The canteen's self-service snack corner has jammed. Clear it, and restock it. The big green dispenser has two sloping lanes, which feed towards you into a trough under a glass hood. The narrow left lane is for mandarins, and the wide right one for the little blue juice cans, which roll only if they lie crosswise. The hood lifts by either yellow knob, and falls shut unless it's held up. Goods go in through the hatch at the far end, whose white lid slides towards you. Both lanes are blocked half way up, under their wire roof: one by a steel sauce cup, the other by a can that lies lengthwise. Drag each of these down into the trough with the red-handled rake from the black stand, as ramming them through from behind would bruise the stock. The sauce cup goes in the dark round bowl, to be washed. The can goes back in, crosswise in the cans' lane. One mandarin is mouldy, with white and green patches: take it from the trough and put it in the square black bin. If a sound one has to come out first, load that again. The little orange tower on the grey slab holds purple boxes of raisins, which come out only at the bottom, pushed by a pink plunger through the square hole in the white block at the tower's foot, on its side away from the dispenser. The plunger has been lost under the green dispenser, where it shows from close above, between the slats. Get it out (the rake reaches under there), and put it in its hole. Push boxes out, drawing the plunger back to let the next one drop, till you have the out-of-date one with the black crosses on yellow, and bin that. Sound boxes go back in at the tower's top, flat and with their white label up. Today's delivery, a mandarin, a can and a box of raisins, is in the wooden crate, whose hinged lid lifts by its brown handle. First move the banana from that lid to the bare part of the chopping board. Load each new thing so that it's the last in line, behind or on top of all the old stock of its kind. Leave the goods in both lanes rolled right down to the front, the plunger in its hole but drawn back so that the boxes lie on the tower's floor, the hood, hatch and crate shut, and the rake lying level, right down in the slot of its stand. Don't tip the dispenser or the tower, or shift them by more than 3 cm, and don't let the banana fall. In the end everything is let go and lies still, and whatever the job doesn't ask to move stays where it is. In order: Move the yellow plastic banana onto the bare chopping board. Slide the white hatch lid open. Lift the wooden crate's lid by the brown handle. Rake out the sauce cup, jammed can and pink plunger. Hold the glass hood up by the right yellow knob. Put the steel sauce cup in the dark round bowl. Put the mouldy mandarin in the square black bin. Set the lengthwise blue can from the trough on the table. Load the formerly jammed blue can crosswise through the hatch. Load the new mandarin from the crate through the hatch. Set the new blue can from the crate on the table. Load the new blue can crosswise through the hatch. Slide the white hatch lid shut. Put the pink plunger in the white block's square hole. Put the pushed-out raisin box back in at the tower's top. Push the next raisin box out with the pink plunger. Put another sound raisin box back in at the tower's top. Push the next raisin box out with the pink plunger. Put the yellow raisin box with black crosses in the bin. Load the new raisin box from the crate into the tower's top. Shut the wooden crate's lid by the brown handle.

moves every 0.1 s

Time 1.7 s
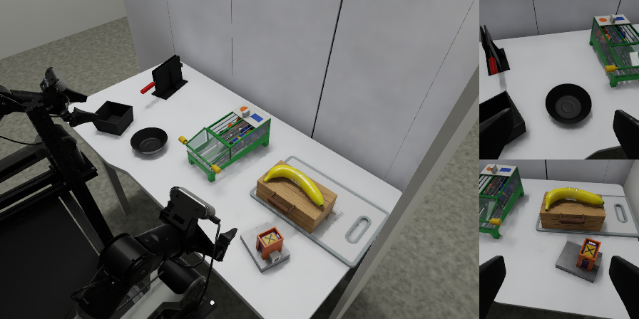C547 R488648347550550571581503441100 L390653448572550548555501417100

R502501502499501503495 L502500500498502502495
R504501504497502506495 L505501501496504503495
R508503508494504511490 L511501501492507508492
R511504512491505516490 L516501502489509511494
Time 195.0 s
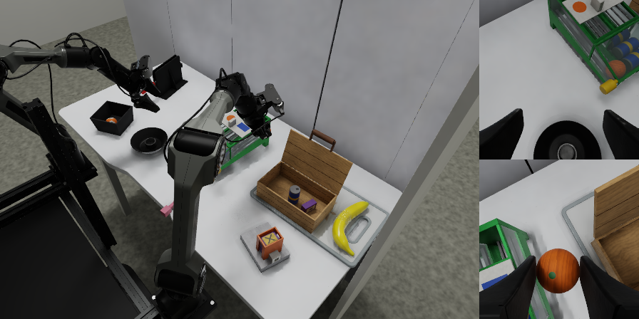C547 R520664439545584531537515408041 L435663469564577508514499401079

R488495539498487490500
R488497540498487490500
R488499541499488489500
R487500541499488489500
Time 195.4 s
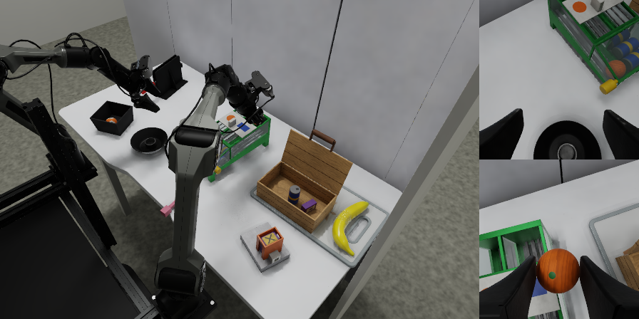C547 R515663453548579538551510414041 L435663469564577508514499401079

R492501528499492492500
R492501528499492492500
R492502531500492491500
R490502535501492490500
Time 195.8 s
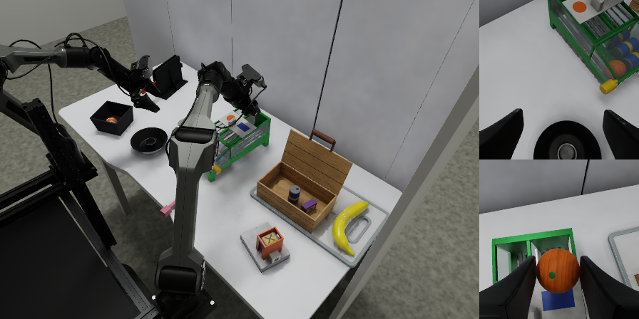C547 R512664463551574543559506420041 L435663469564577508514499401079

R492503525500494492500
R493503521500495493500
R495503519501496494500
R496503519502496494500
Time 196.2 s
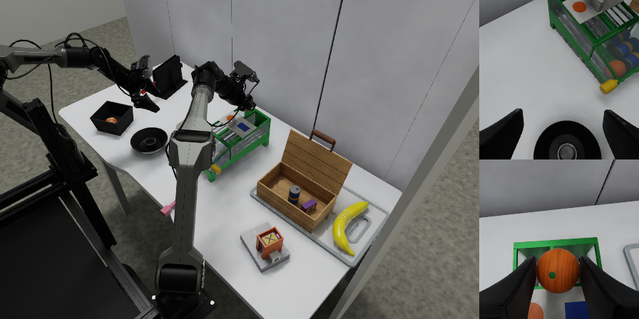C547 R509665471553571547564503423041 L435663469564577508514499401079

R496503517501497495500
R497502515501497495500
R497501512501497496500
R498502510501498496500
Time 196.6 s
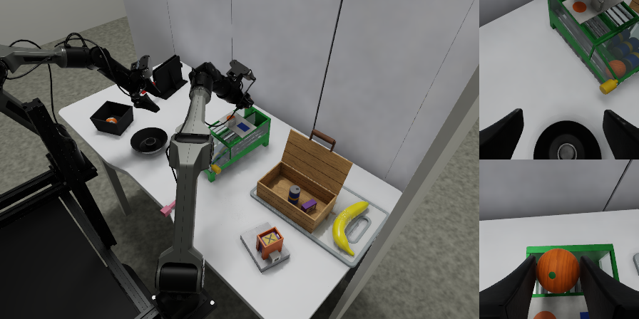C547 R507666475554568549566502425041 L435663469564577508514499401079

R498502509501498496500
R498502509501498496500
R498503509501498496500
R499501507500498497500
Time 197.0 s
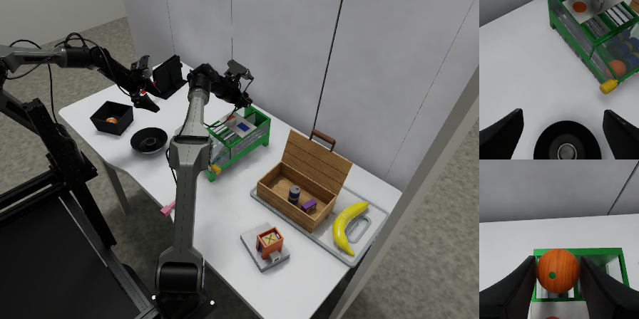C547 R506667478555566551567501426041 L435663469564577508514499401079

R500501504
R501500502
hold
hold
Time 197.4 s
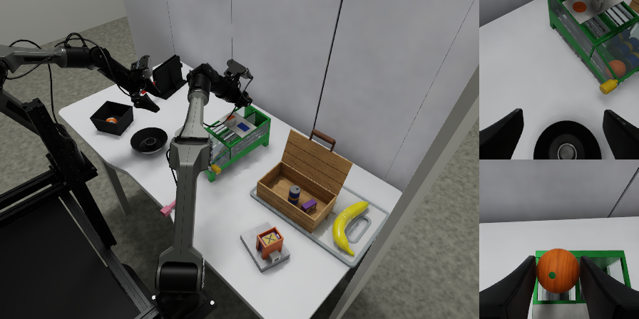C547 R506666478555565551568500427041 L435663469564577508514499401079

hold
hold
hold
hold
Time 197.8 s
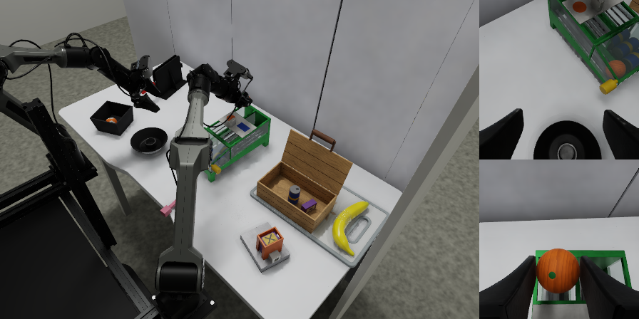C547 R506667479555566551568500427041 L435663469564577508514499401079

hold
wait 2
R500502500
R500505500
R499511500
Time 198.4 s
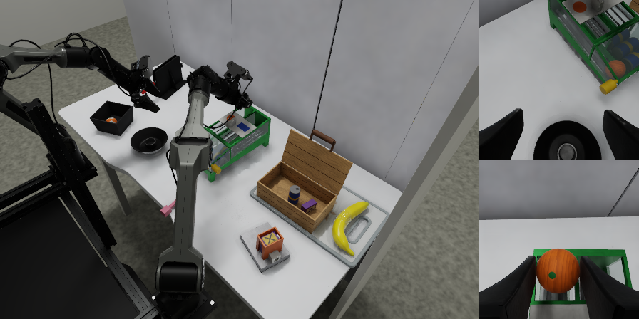C547 R506668478556566551568498427041 L435663469564577508514499401079

R499511501
R499507501
R499504502
R499502501
